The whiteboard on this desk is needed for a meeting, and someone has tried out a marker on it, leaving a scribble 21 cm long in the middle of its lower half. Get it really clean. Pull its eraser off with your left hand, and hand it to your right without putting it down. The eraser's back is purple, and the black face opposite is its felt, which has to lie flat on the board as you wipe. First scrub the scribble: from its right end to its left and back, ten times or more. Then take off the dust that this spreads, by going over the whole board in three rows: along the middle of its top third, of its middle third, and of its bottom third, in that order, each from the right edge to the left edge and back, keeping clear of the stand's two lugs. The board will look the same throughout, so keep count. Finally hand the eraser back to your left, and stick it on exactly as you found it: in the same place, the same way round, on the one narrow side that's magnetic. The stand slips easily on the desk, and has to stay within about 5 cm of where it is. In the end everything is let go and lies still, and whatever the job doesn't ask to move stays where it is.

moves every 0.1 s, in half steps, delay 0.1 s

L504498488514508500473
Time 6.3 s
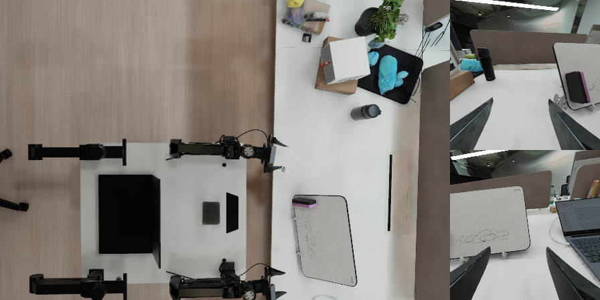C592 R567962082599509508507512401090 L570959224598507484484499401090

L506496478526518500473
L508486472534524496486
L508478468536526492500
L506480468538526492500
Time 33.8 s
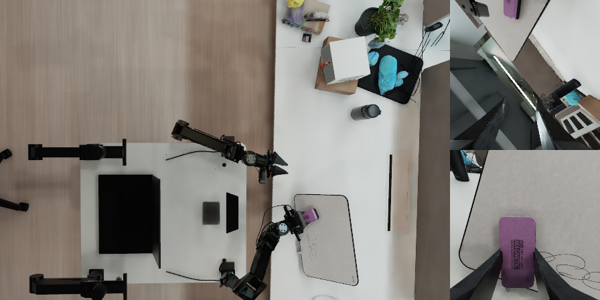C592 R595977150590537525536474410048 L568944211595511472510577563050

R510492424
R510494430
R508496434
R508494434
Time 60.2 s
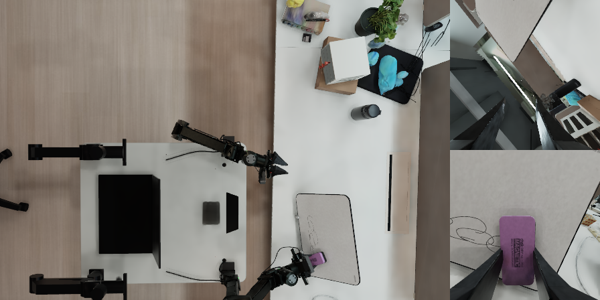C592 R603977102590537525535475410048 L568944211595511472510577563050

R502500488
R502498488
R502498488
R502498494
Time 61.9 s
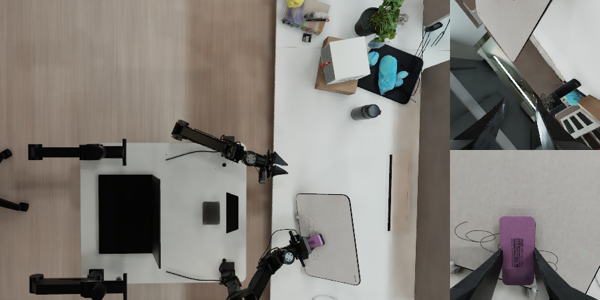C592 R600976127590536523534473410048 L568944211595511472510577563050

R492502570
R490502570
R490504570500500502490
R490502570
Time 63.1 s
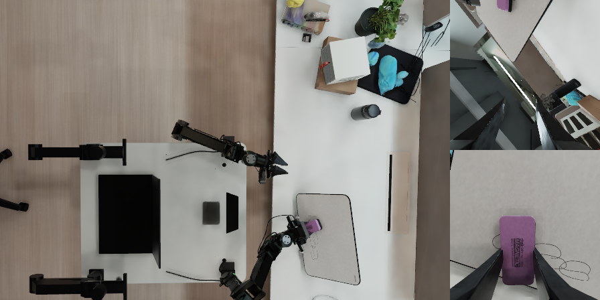C592 R598977137590537525535475410048 L568944211595511472510577563050

R508496434
R508496432
R506496432500496498490
R506496434
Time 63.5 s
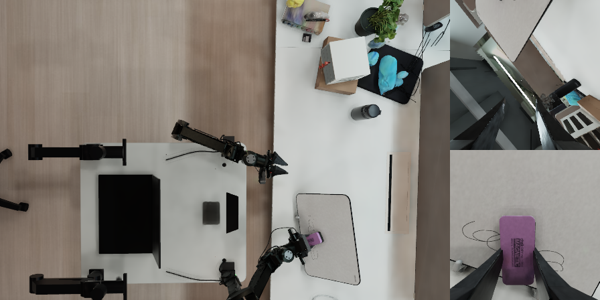C592 R599977124590537525535475410048 L568944211595511472510577563050

R508496434
R508496434
R510496434
R510498436
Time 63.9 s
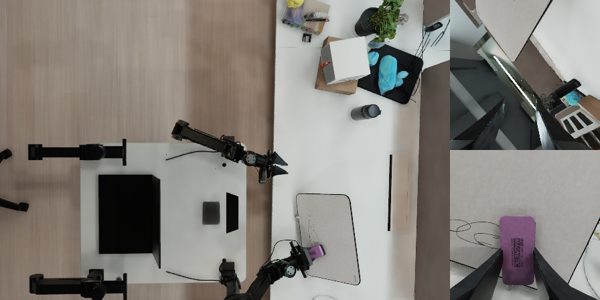C592 R602977107590536524535475410048 L568944211595511472510577563050

R510498436
R506496462500498500490
R502498486500502500490
R494496500
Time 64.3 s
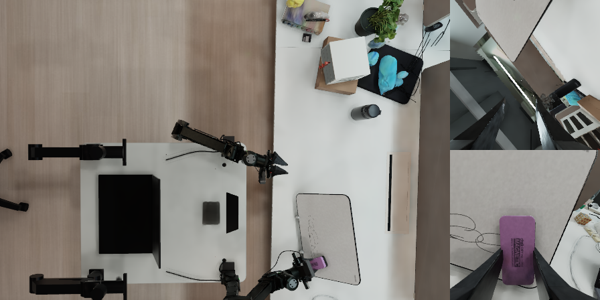C592 R603976098590536524534475409048 L568944211595511472510577563050

R488490500
R506464492
R530442484
R544430482
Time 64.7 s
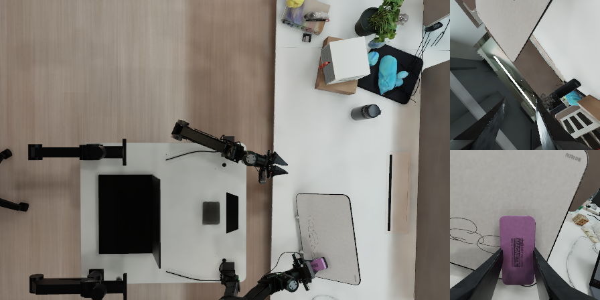C592 R604971096590535524533475409048 L568944211595511472510577563050

R544436484
R546442484500496506490
R550442482
R552446484
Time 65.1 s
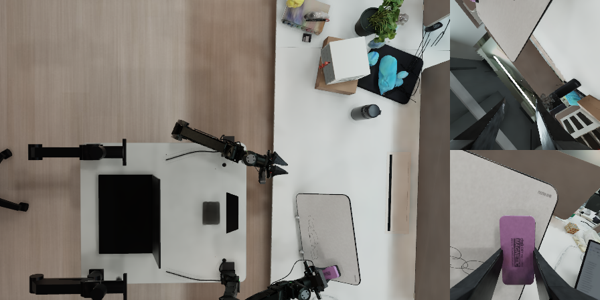C592 R615956092591535524533475409048 L568944211595511472510577563050

R554448484
R556448486
R558450486
R534474496
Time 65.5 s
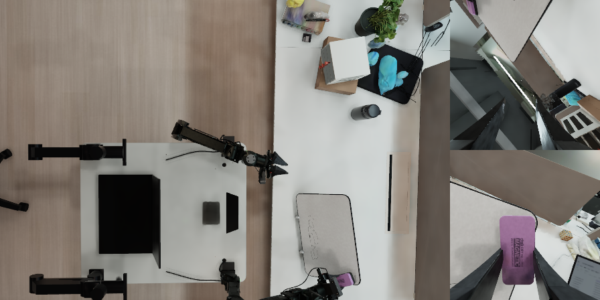C592 R628943088590536524534475409048 L568944211595511472510577563050

R508496500
R498504504
R500500506
R500498506
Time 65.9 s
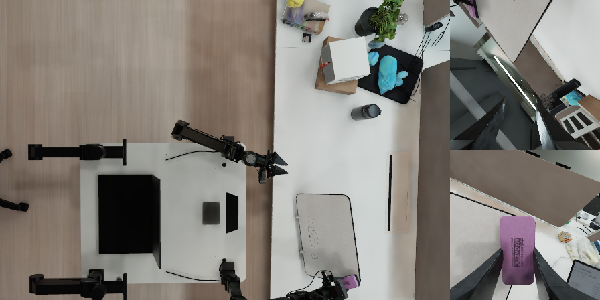C592 R629943087590537524534476409048 L568944211595511472510577563050

R500498504
hold
hold
hold
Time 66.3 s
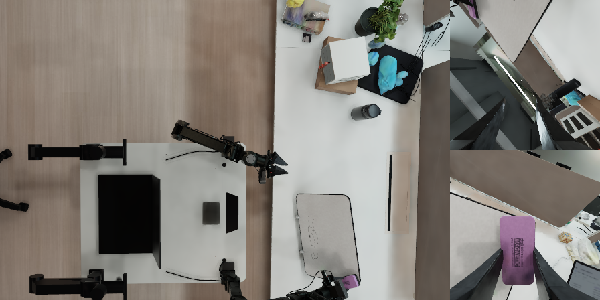C592 R629943087590537525535476409048 L568944211595511472510577563050

hold
R512508504
R522514508
R512510534500502498490
R498498560500506496490
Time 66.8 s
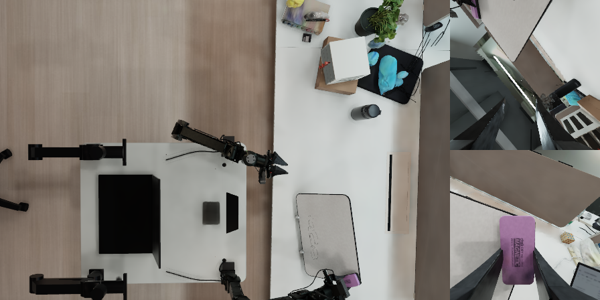C592 R632945090590537524535475410048 L568944211595511472510577563050

R492500576
R488502574
R490500568
R492498564
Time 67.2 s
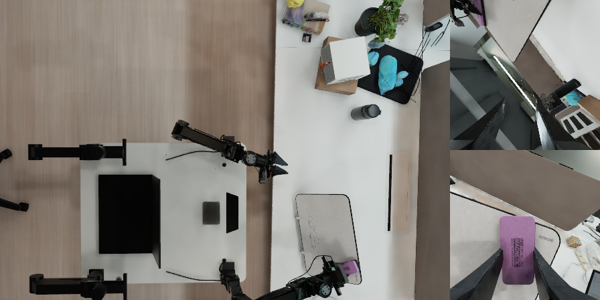C592 R630945106590537525535475410048 L568944211595511472510577563050

R494498566
R494498568
R494498568
R492498568
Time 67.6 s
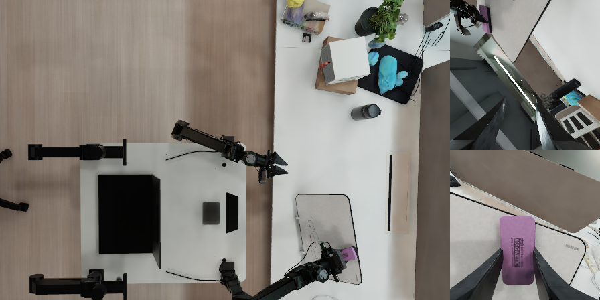C592 R628945120590536524535474410048 L568944211595511472510577563050

R492500570
R492502568
R492504568
R492506570
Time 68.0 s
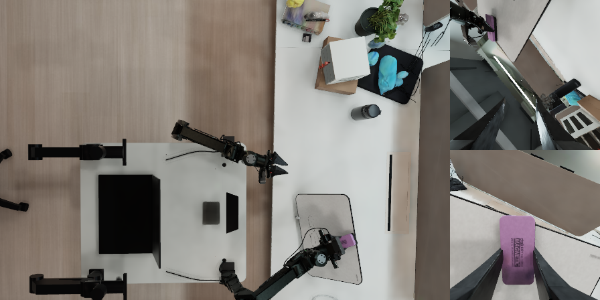C592 R627944133590536524534474410048 L568944211595511472510577563050

R490506570500502504490
R490506570
R490508570
R490508568
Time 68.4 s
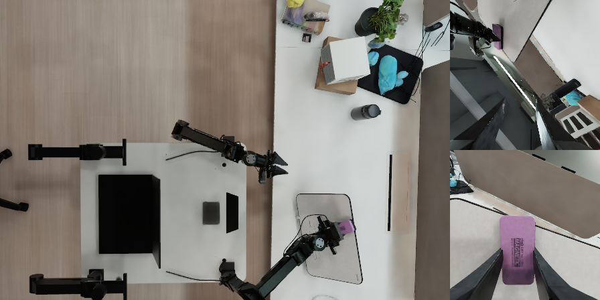C592 R625944148590536524534474410048 L568944211595511472510577563050

R488510568
R490510568
R490508570
R490506570
